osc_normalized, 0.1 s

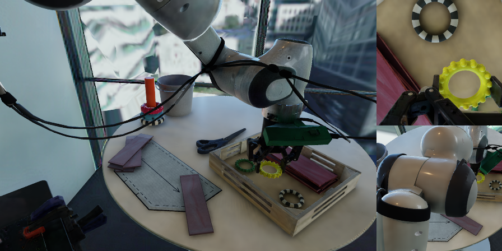R 702 -166 41, 1 -1 -100, -78 63 -1, 65. Camera 202 -431 463, 54 69 -47, 78 -62 -1

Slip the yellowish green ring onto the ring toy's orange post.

[-0.004, 0.050, 0.050, 0.001, 0.003, -0.007, 0.45]
